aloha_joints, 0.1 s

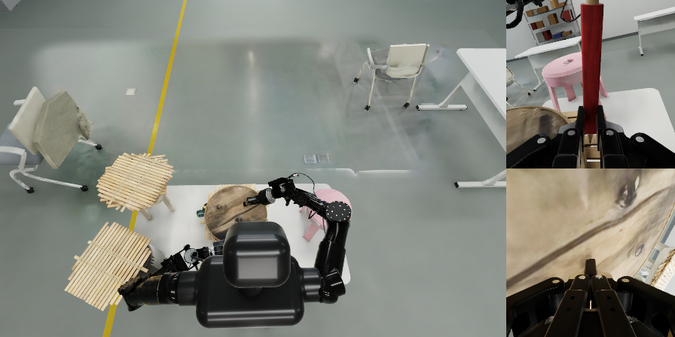R joints 79 -22 0 68 -41 40 -3, 402 13 286, 5 72 -69, -30 67 68, 0. L joints -3 34 -41 -116 -15 -8 23, 203 -6 309, 22 -97 -11, -95 -19 -25, 13. Camera -95 5 1431, 52 -3 -85, -2 -100 2
[-0.057, 0.593, -0.715, -2.022, -0.267, -0.148, 0.400, 0.15, 1.379, -0.385, 0.007, 1.191, -0.720, 0.697, -0.053, 0.00]

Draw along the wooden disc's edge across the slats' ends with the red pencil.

[-0.141, 0.523, -0.688, -2.014, -0.263, -0.026, 0.383, 0.00, 1.379, -0.385, -0.001, 1.190, -0.721, 0.700, -0.061, 0.00]
